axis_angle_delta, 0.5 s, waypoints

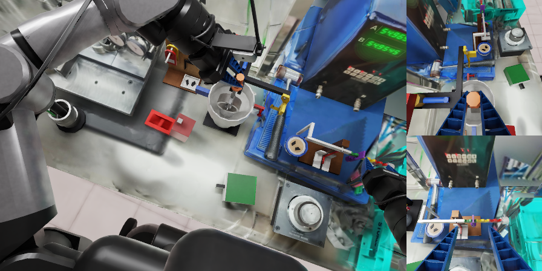R 386 -332 296, 70 0 -71, 1 -100 0, 49. L 470 28 308, 1 -72 -69, -100 2 -4, 18. Camera 159 44 882, 26 3 -96, 33 -94 6

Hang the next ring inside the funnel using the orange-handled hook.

right position: 0.0 0.0 0.0; rotation: -0.38 0.75 -0.55 0.1; gripper: 5.0
left position: 1.3 -0.2 -0.6; rotation: -0.06 1.00 0.01 2.1; gripper: 0.0
